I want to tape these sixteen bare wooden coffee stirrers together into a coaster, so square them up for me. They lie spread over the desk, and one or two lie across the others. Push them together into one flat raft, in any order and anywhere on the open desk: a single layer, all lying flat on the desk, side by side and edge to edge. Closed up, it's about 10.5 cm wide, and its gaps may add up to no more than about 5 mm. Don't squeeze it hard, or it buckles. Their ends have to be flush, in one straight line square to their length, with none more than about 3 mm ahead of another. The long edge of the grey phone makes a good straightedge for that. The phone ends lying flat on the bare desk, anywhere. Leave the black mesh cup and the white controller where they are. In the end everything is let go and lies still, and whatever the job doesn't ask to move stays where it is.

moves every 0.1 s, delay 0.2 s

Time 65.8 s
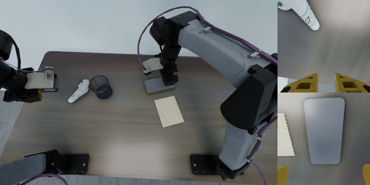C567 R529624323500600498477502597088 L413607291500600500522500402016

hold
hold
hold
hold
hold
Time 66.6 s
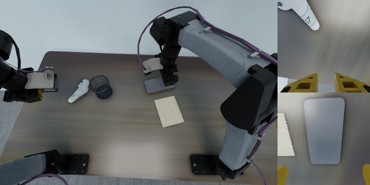C567 R529624323500600498477502597088 L413607291500600500522500402016

done
